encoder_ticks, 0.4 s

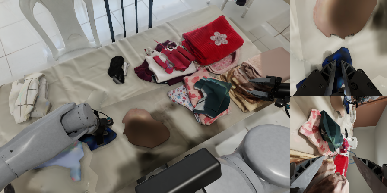R joints -18 27 -33 -75 -67 -48 -68, 180 -523 182, 72 54 -42, 35 25 91, 74. L joints -1 -41 30 -112 -31 40 -42, 317 129 68, -3 -16 -99, -99 17 0, 13. Camera 103 31 824, 35 -18 -92, -45 -89 0
1839,2361,1677,1196,1291,1504,1271,74,2038,1587,2392,776,1694,2500,1571,13

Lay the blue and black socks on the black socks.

1839,2361,1677,1196,1291,1504,1271,74,2014,1579,2372,755,1674,2531,1556,0
